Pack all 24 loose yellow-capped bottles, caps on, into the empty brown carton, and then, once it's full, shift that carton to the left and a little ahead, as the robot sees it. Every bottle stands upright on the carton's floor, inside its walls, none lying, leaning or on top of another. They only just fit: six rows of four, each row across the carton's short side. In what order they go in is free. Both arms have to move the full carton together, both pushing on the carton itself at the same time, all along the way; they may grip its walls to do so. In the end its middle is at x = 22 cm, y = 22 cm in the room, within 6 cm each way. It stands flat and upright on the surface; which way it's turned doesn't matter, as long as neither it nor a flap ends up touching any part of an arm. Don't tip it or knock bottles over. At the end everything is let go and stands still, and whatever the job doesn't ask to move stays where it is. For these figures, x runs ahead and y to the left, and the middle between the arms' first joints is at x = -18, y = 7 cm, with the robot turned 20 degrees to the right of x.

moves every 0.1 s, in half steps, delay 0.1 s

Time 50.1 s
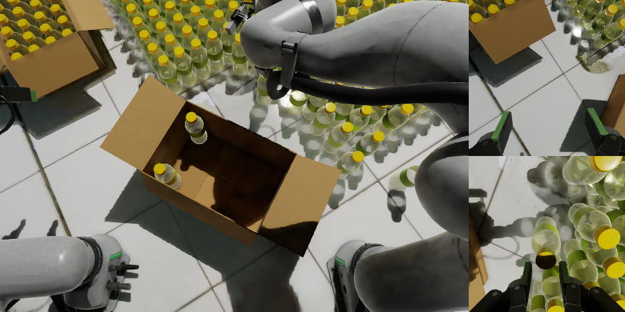C574 R518687366500600500548500588039e572578268 L378643324503590544600496501090e392594176

R502538500500500500505
R502546500
R504540502
R506532502
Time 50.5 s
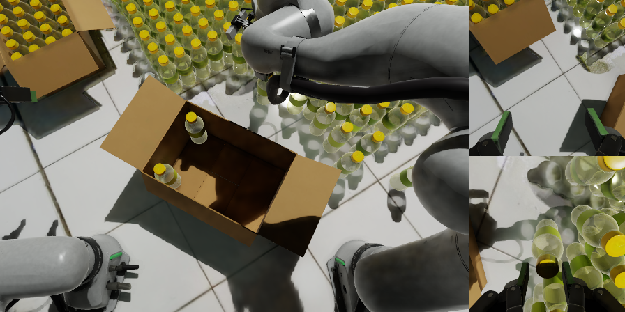C574 R518693365499600499547501588046e571579270 L378643324503590544600496501090e392594176

R506518504
R506506504
R508500504
R508498504
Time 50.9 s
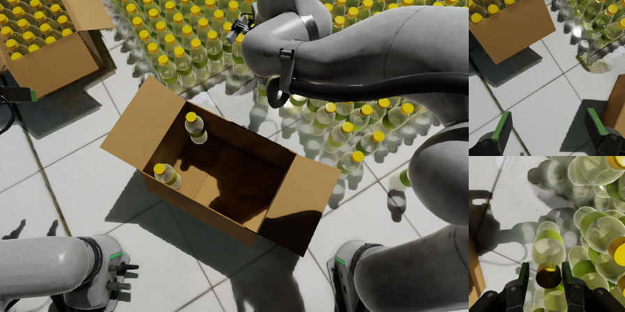C574 R517696365498600499548502588046e571579271 L378643324503590544600496501090e392594176

R508498504
R508498504
R508498504
R508498504
R506498504
R504498502
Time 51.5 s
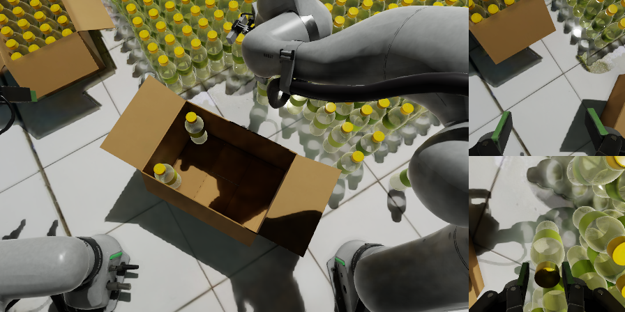C574 R518696366499600499547501588046e571579271 L378643324503590544600496501090e392594176

hold
hold
hold
R500498500502502498460
R500498500502502498460
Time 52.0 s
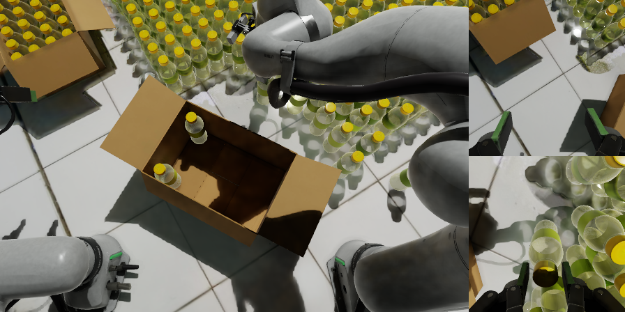C574 R518696366499600500547501588044e571579271 L378643324503590544600496501090e392594176

R500496498500502498460
R498496498500502498467
R498480498500502500469
R498462498500502500469
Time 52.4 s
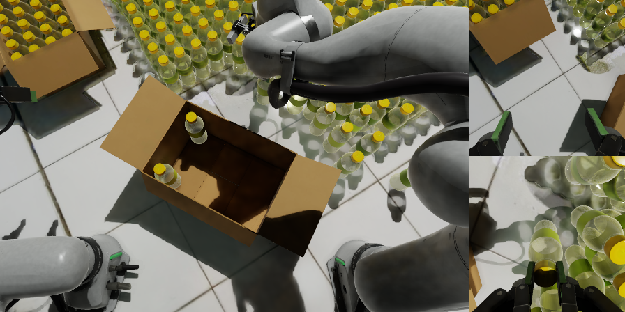C574 R519696366500600500547500588031e571579271 L378643324503590544600496501090e392594176

R498422498500502500469
R498384496
R491338487
R481308477
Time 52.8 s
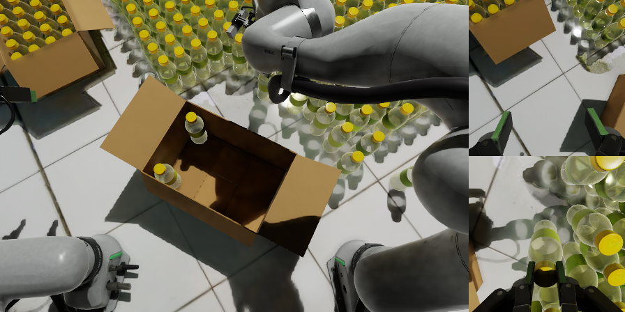C574 R519686367501600501547498588031e572577267 L378643324503590544600496501090e392594176

R462296458
R445298443
R422318420
R405338405
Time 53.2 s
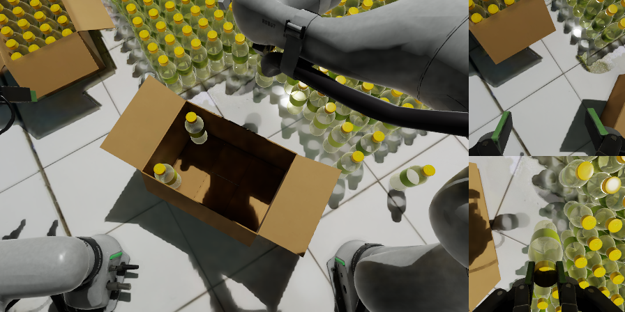C574 R514658362501600503547497588031e572573258 L378643324503590544600496501090e392594176

R384372388494500502490
R373398375494502502490
R365432367494502502490
R361454362494502502490
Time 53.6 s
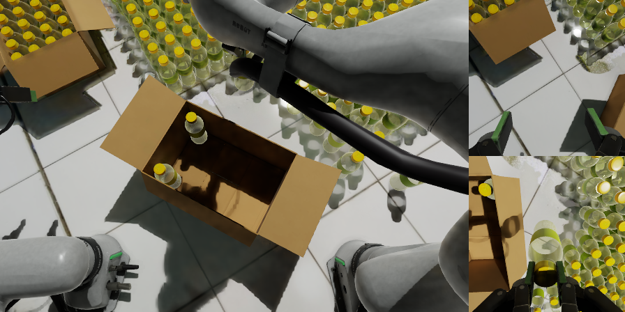C574 R495642346501600503546497589030e569572251 L378643324503590544600496501090e392594176

R363470362494502502490
R365478363494502502490
R373482371494502502490
R380482379494502502490
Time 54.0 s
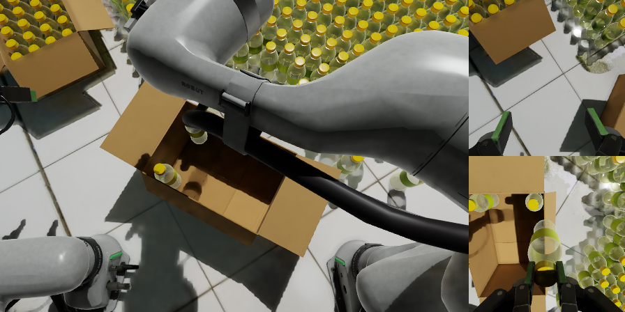C574 R477641328500600503546497589030e567572248 L378643324503590544600496501090e392594176

R393486398494502500490
R404488415494502500490
R421494434494502498490
R435498446494502498490
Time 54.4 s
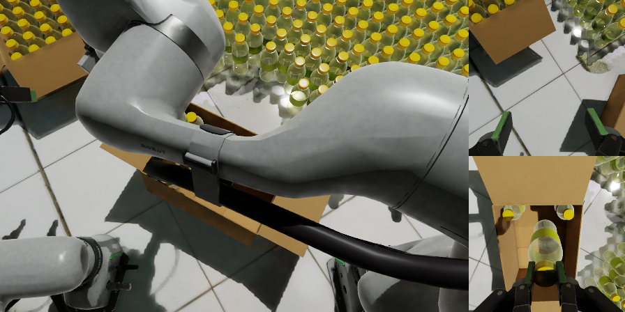C574 R459641310499600502546498589030e563572248 L378643324503590544600496501090e392594176

R454502465494502498490
R469504478
R481496489
R488490495
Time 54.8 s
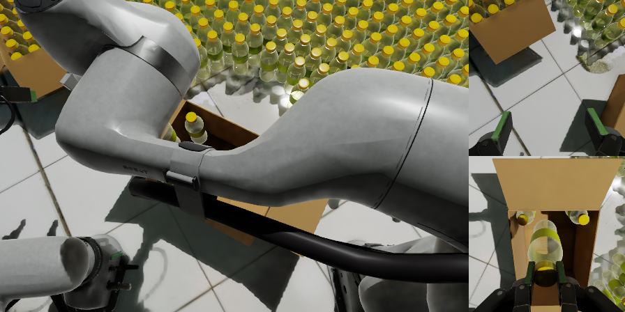C574 R454644306500600501546499589030e560573250 L378643324503590544600496501090e392594176

R490484497
R490482495
R492482496
R492482496
R492484496
R492484496
R492484494
R492484494
R492484494
R492484494
R492484494
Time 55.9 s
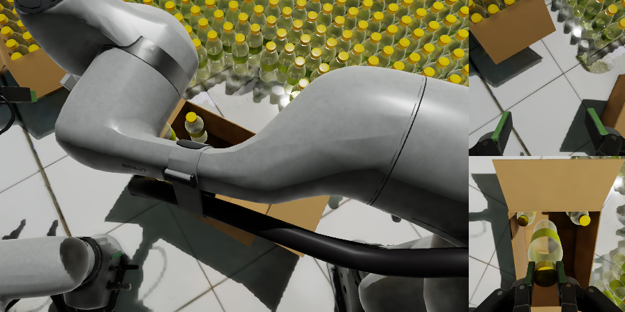C574 R454644306500600501546499589030e560574250 L378643324503590544600496501090e392594176

R494486496
R498490498
R500494500
hold
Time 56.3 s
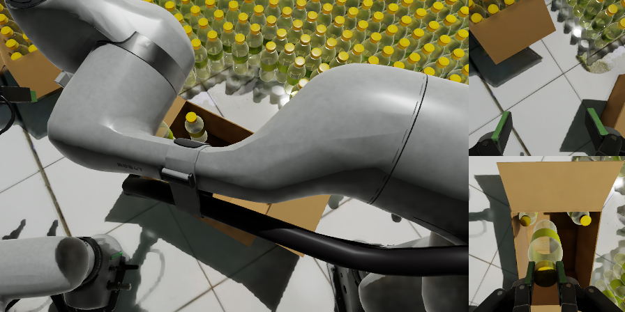C574 R453642305500600500546500589030e560574251 L378643324503590544600496501090e392594176

hold
hold
hold
hold
hold
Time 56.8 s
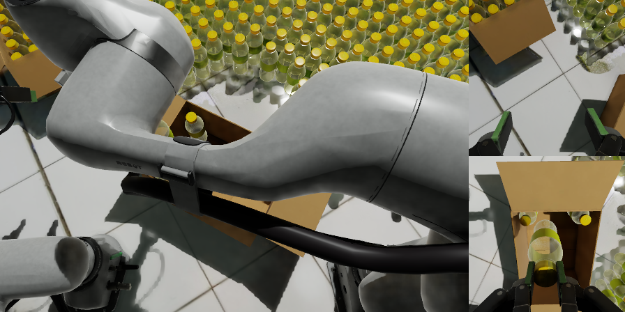C574 R453642305500600500546500589030e559574251 L378643324503590544600496501090e392594176

R500516498
R500532498
R498560498
R498584500
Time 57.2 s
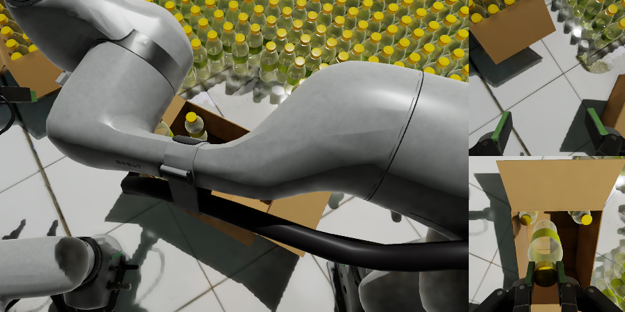C574 R453644305501600499546500589030e559575252 L378643324503590544600496501090e392594176

R492600504
R490606507
R490606507
R492606508504502504490
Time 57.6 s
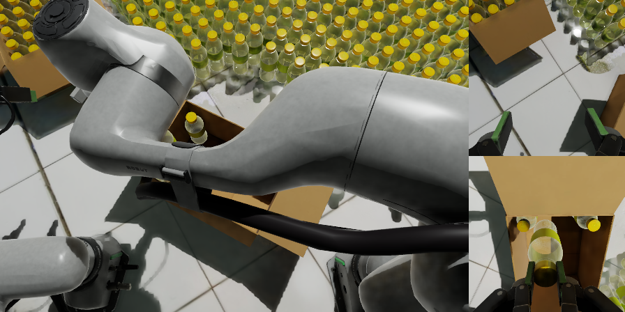C574 R452659305502600498546501589030e557576255 L378643324503590544600496501090e392594176

R496604506504502504490
R500602504504502504490
R504602502504502504490
R502602500
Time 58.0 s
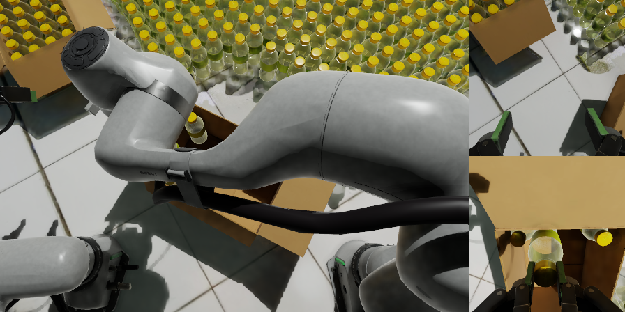C574 R451673306502600498547501588030e555578259 L378643324503590544600496501090e392594176

R502596500
R502588500
R502572500
R504560500
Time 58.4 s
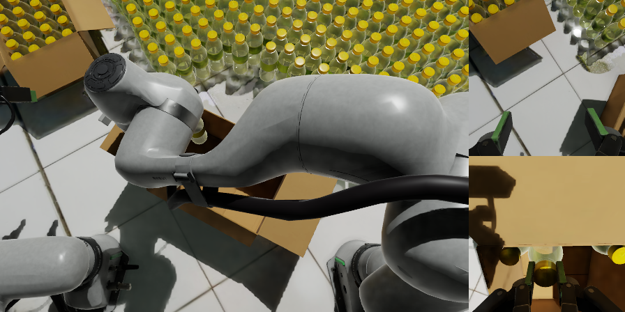C574 R451685306502600498547501588030e554580262 L378643324503590544600496501090e392594176

R504546500
R504536498
R504530498
R504526498
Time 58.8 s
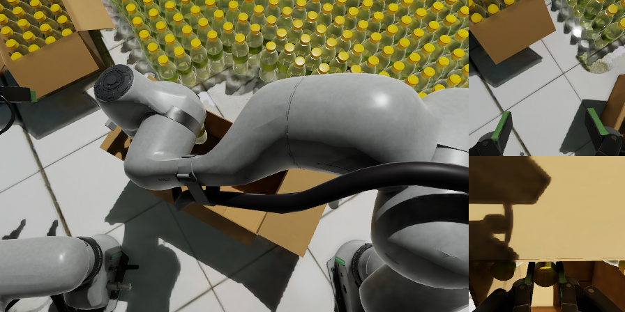C574 R451692306502600498547501588030e552582264 L378643324503590544600496501090e392594176

R504520500
R504514500
R504510500
R504506498
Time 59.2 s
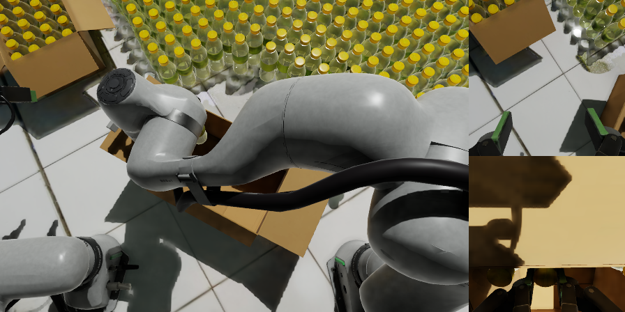C574 R451694306502600498547501588030e552582265 L378643324503590544600496501090e392594176

R504506498
R506504498
R506504498
R506504498
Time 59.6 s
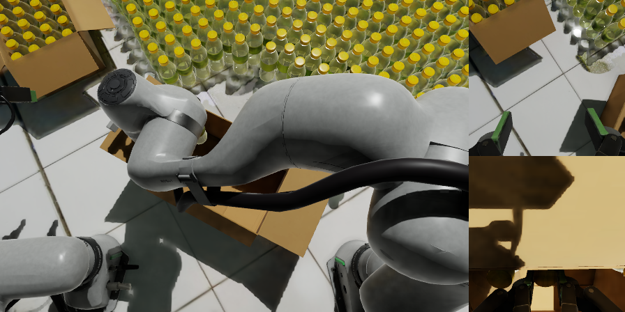C574 R450694306501600499547501588030e551582264 L378643324503590544600496501090e392594176

R508504498
R506504498
R506504498
R506504498
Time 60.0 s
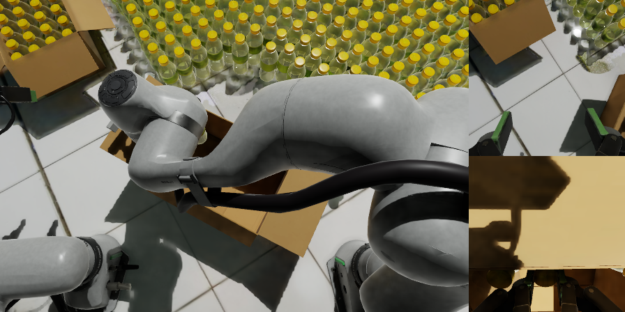C574 R450694306501600499547500588030e552582264 L378643324503590544600496501090e392594176

R506504498
R506504498
R506504498
R506504498
R506504498
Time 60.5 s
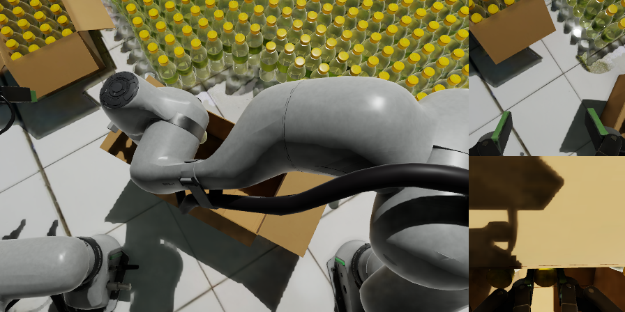C574 R451694306500600500547500588030e552581263 L378643324503590544600496501090e392594176

R504504498
R504504500
R502504500
R502504500
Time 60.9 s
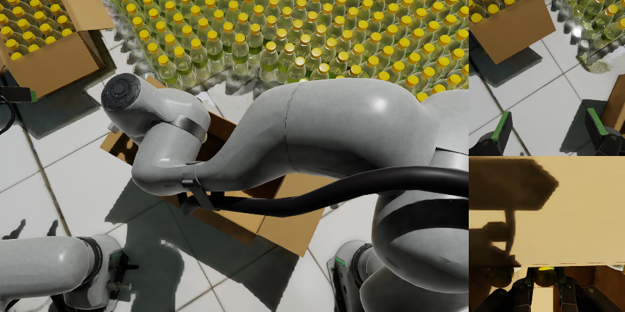C574 R451694306500600501547499588030e552581263 L378643324503590544600496501090e392594176

R502504500
R502504500
R502504500
R502504500
R502502500498500498515
R502502498498500498515
R502484498498500498515
R502466498498500500509
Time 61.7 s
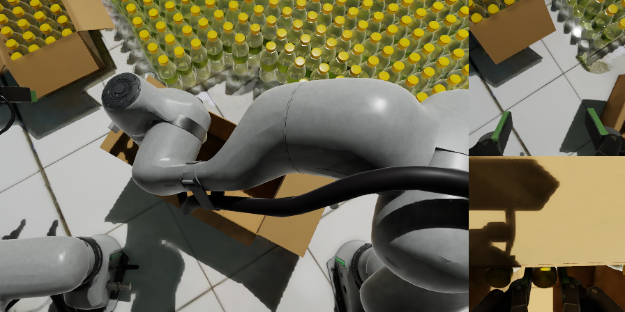C574 R451695306500600501547499588045e552581262 L378643324503590544600496501090e392594176

R502424498
R506384500
R555382525
R600394545498494496500
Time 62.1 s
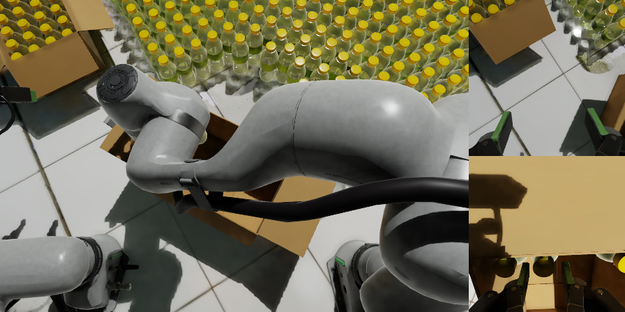C574 R451684307498600501549500587045e555578259 L378643324503590544600496501090e392594176

R643432568498494496500
R668466575498494494500
R678488574496494494500
R679496568496494496500
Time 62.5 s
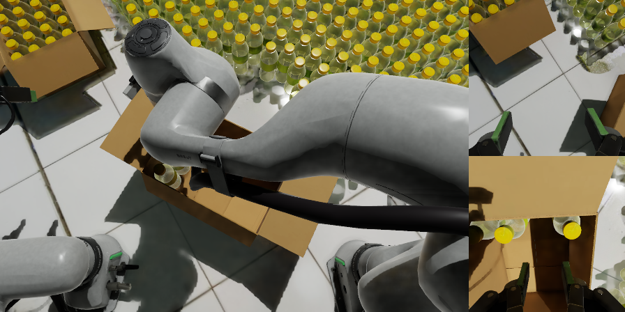C574 R469676319499600501550499587045e563574253 L378643324503590544600496501090e392594176

R673496565498492498500
R667494567498492498500
R663494567500492500500
R659496569500492500500
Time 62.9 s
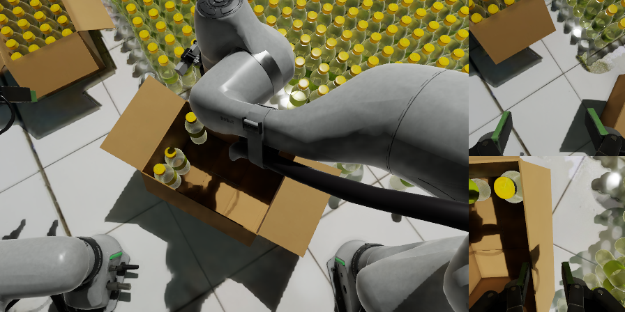C574 R498676334501600500550500587045e570571247 L378643324503590544600496501090e392594176

R654502570500492500500
R652506570500492502500
R639514568500492502500
R627518563498492502500
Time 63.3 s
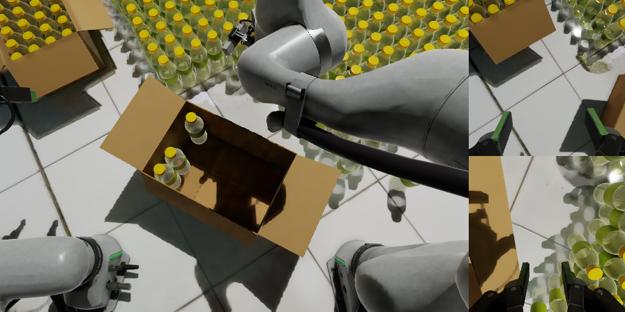C574 R523677347501600501550499587045e574570246 L378643324503590544600496501090e392594176

R605526554498492502500
R588532547498492500500
R562542537498492500500
R544550530498492500500
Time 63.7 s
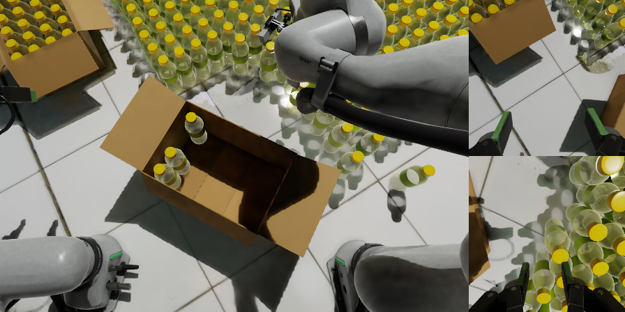C574 R539680353500600501551499586045e576570248 L378643324503590544600496501090e392594176

R525546521498490500500
R513540515498490498500
R503526510500490498500
R502516508500490498500
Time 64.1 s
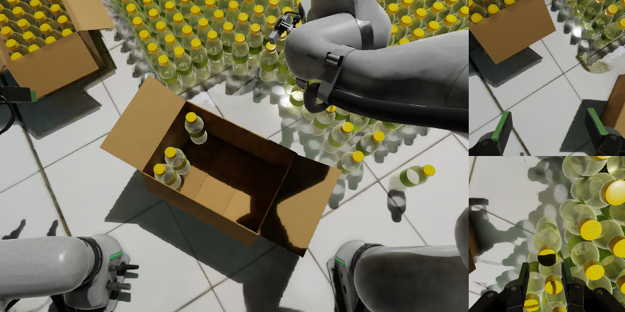C574 R543686356499600500550500586045e577571252 L378643324503590544600496501090e392594176

R502508506500492498500
R502504506500492498500
R502504504500492498500
R502504504498492498500
R502504504498492498500
R502504504498492498500
R502504504498492498500
R502504504498492498500
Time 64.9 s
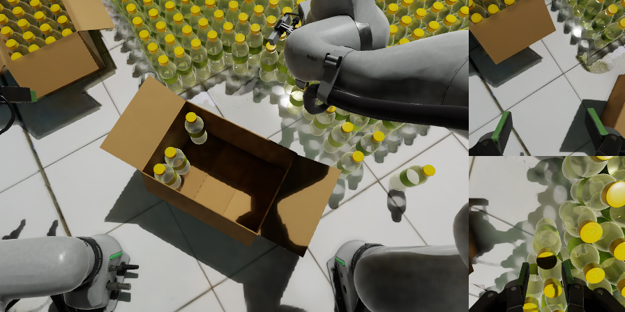C574 R543687356499600501550500587045e577571252 L378643324503590544600496501090e392594176

R502504504498492498500
R500502504498494498500
R498500504
R496498504
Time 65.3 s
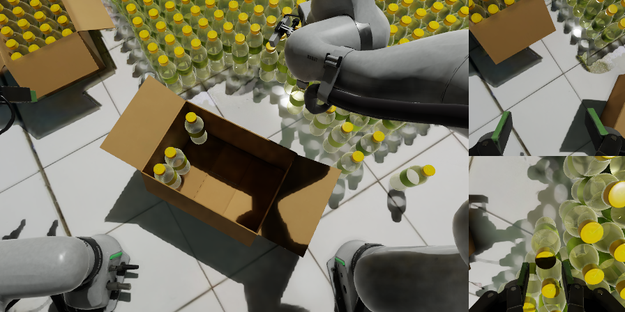C574 R544687356499600500548500588045e577571253 L378643324503590544600496501090e392594176

R496498504
R496498504
R496498504
R498498502
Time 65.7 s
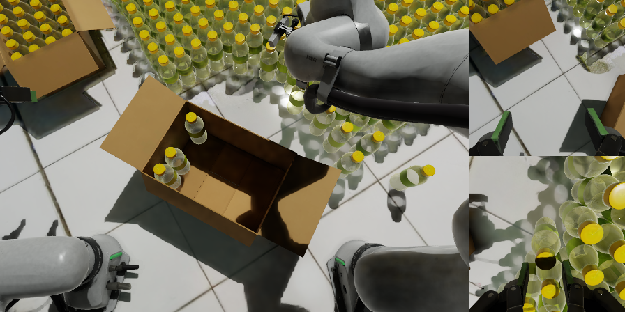C574 R543687357500600500547500588045e577571253 L378643324503590544600496501090e392594176

hold
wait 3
R498510502
R500522500
R500536498
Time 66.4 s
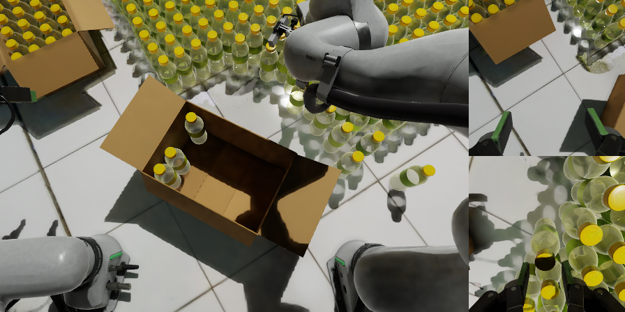C574 R543688357500600500547500588045e576572254 L378643324503590544600496501090e392594176

R500546500
R500542502
R500536502
R500524500
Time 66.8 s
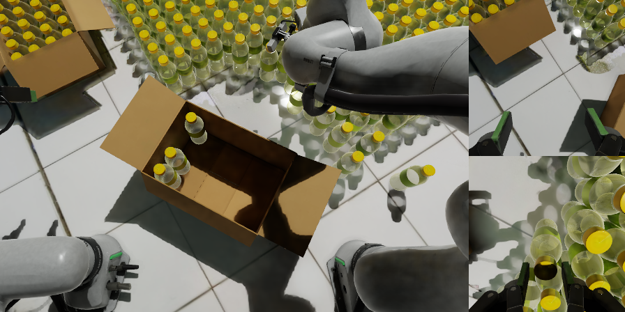C574 R543693357500600498546501589045e576573257 L378643324503590544600496501090e392594176

R500514498
R500506498
R500504498
hold
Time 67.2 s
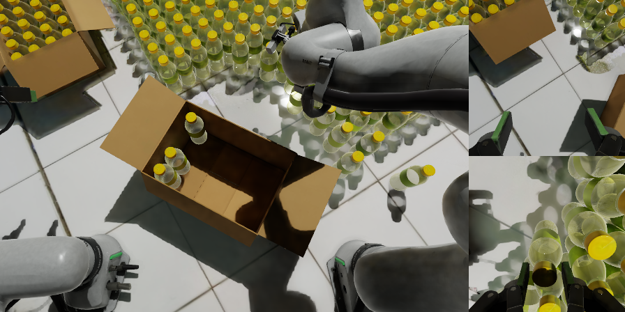C574 R543695357500600498546502589045e576573258 L378643324503590544600496501090e392594176

R500502498
R500502496
R500502496
R500502496
R502502498
R502502498
R502502496
R502502496
R502502496
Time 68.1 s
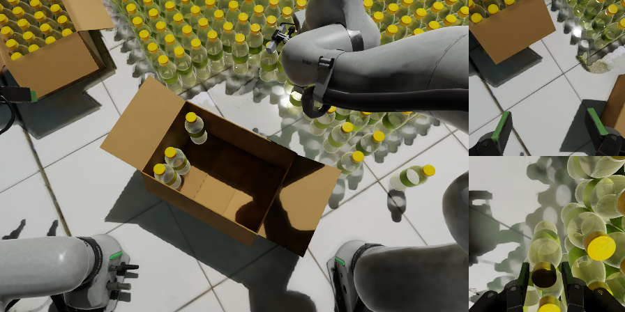C574 R543695357500600498546501589045e576573258 L378643324503590544600496501090e392594176

R502502496
R502502496
R502500496
R502498496
R502496496
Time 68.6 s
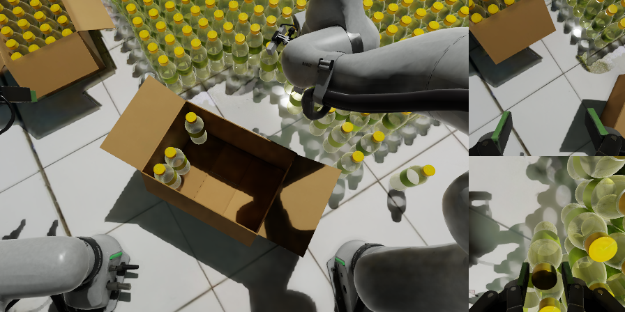C574 R543696357500600499546501589045e576573258 L378643324503590544600496501090e392594176

R502494496
R502494496
R502494496
R502494496
R502494498
R500494498
R500496498
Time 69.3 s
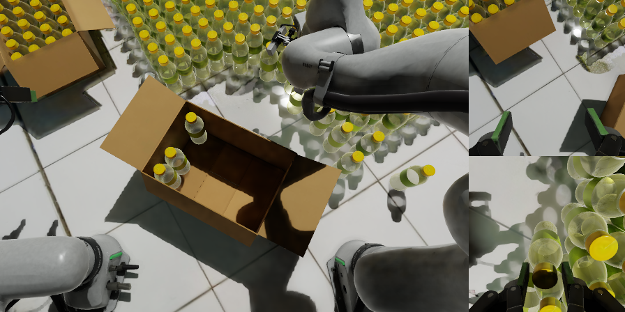C574 R543696357500600500546501589045e576573258 L378643324503590544600496501090e392594176

hold
hold
hold
R500498500500502500460
R500498500502502500460
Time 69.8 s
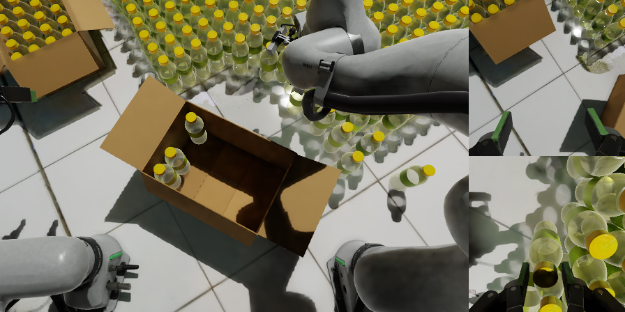C574 R543695357500600500547500588043e576573257 L378643324503590544600496501090e392594176

R500498500500500500460
R500498498500500500467
R500480500500500500470
R500462500500500500470
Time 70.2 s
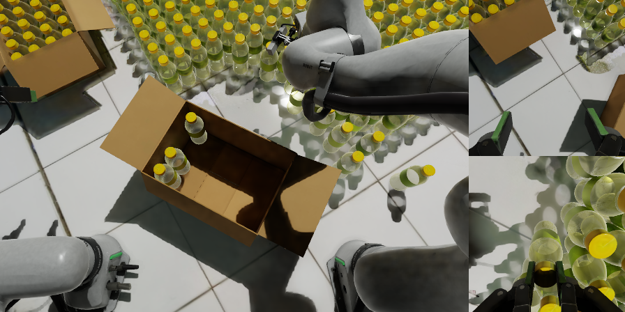C574 R543695357500600500547500588030e576572257 L378643324503590544600496501090e392594176

R498422498500500500470
R498384498
R486338491
R475306489
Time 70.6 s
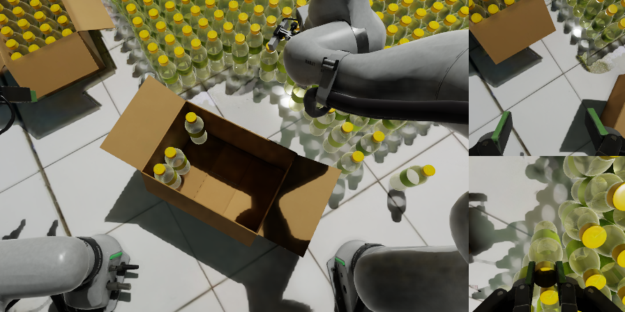C574 R544685357501600501547498588030e577571252 L378643324503590544600496501090e392594176

R447296477
R426298466
R392320452
R369342441496500504490
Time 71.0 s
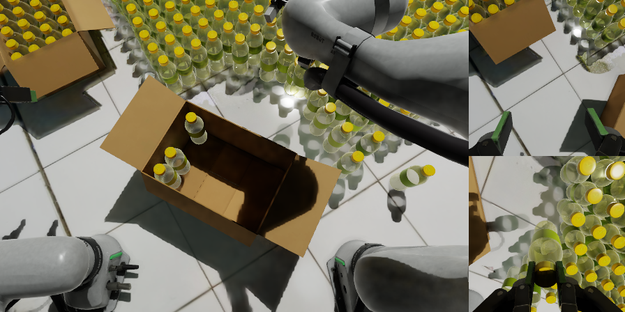C574 R539660354502600503547497588030e577569242 L378643324503590544600496501090e392594176

R345376432494500504490
R332404425494500504490
R322436422492498506490
R320456420492498506490
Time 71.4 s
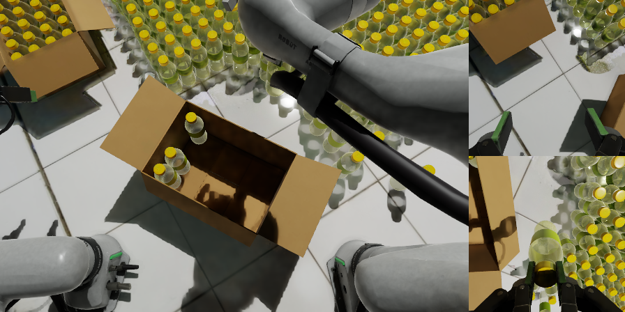C574 R514642342503600504547495588030e574569238 L378643324503590544600496501090e392594176

R316474422490498505490
R316482424490500505490
R323486430490500503490
R333486437492500502490
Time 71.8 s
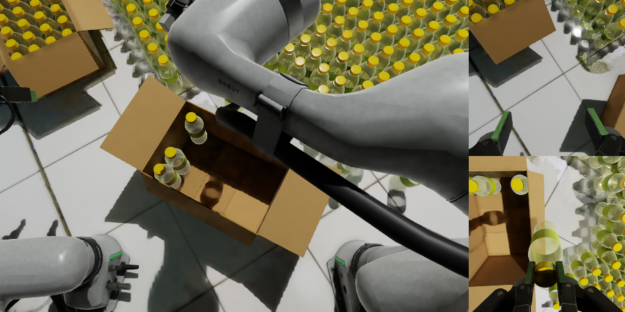C574 R491640330501600504547496588030e571570239 L378643324503590544600496501090e392594176

R353488448492500502490
R366490457492500502490
R392494468492500500490
R409498475492500500490
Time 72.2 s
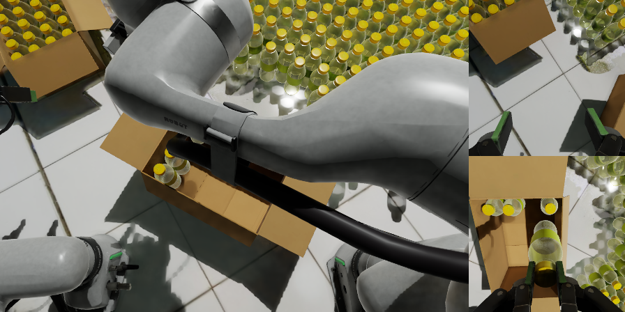C574 R470641320500600504547497588030e566571246 L378643324503590544600496501090e392594176

R435502486492500500490
R454504492492500500490
R474500499494500500490
R484494501494498500490
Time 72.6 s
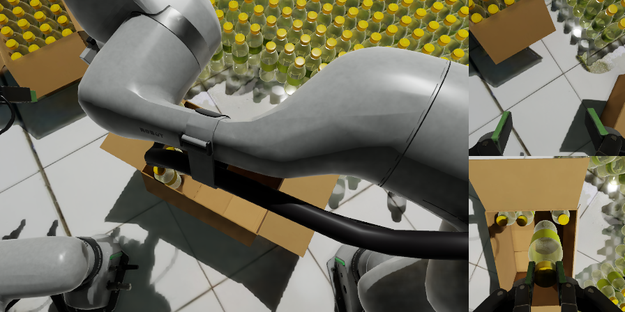C574 R461643317500600502547498588030e562573251 L378643324503590544600496501090e392594176

R488488503
R488484501
R488484501
R488486501
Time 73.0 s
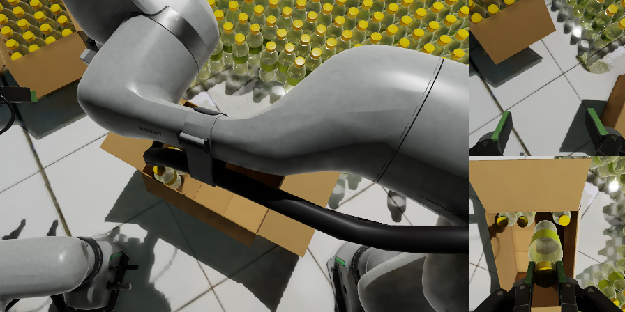C574 R460644317500600502547498588030e561574252 L378643324503590544600496501090e392594176

R488486501
R490486501
R490486499
R490488499
R490488499
R490488499
R490488499
R490488499
R490488499
R494492502
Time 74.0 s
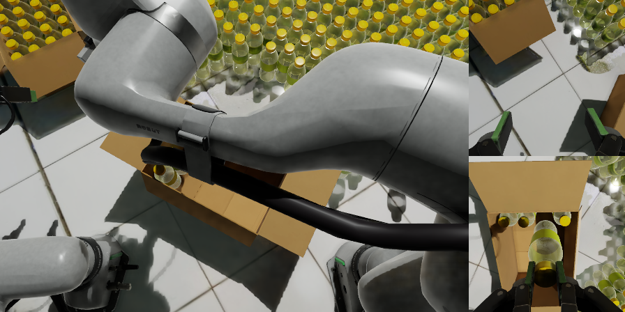C574 R459642317500600501547499588030e561574253 L378643324503590544600496501090e392594176

R496494502
hold
hold
hold
